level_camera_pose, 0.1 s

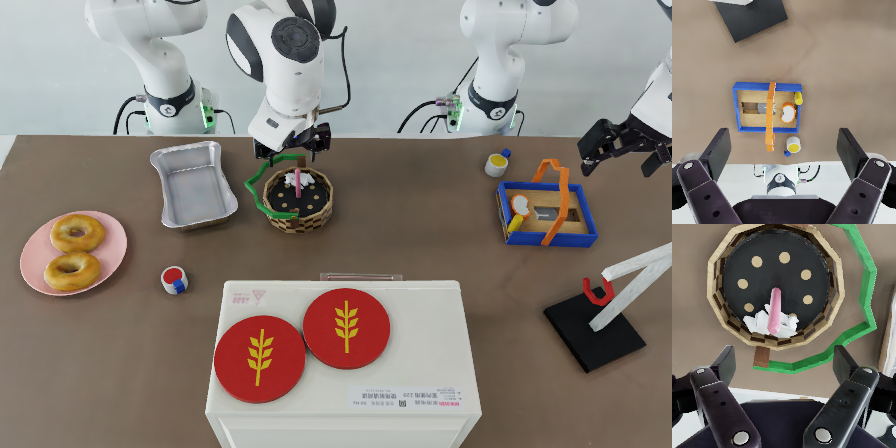R -65 767 725, -5 97 24, -98 -1 -19, 80. L 432 568 526, -1 99 13, -100 -1 -2, 88. Camera 887, 2 80 59, 100 -3 0
R484692431495597524402499481080 L608642381499599513400499498088

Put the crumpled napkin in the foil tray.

R488697433495597525402500481080
